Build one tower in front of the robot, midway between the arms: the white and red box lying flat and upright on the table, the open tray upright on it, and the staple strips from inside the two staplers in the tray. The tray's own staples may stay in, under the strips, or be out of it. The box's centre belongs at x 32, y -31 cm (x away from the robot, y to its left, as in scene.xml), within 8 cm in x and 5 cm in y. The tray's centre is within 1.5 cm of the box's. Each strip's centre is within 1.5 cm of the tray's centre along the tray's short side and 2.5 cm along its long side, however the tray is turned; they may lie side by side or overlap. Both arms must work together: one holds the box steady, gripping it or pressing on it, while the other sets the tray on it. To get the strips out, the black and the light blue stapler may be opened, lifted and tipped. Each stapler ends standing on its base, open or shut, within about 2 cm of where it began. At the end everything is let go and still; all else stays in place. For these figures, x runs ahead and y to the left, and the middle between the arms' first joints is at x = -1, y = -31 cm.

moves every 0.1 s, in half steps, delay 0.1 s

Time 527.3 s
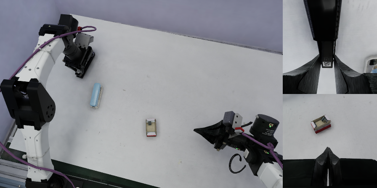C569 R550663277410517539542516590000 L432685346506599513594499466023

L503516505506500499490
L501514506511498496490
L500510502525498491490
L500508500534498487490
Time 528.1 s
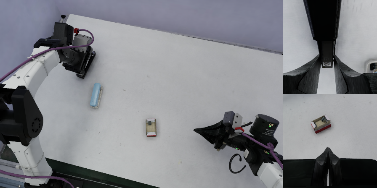C569 R550663277410517539542516590000 L433685346513592537594501465023

L495514505543498481490
L495516503542498479490
L494520501542498479490
L493520497541498481490
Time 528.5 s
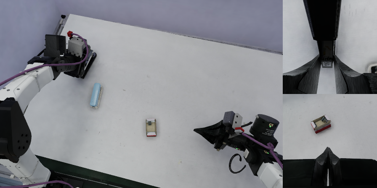C569 R550663277410517539542516590000 L433684346521580556593501464023

L493522495541496481490
L491524494541496481490
L490528492541496481490
L489528486539496481490
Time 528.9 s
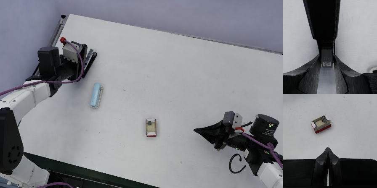C569 R550663277410517539542516590000 L433683347528562573593501463023

L488528482537496482490
L485530477533494481490
L484532473531494481490
L484534473531494481490
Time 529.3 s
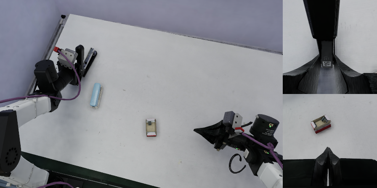C569 R550663277410517539542516590000 L433682347533541585593502463023

L484540475525494482490
L484542475519494486490
L484544475506494489490
L486546472496494493490
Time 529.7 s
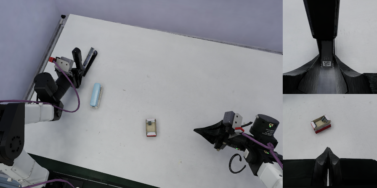C569 R550663277410517539542516590000 L433682347536522591593503463023

L486550472487494495490
L486554472485494495490
L500500500500500500490
hold
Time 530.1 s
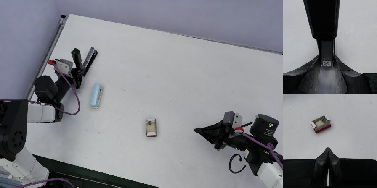C569 R550663277410517539542516590000 L433682347536519591593503463023

hold
L498504498
L497504497
L497502497
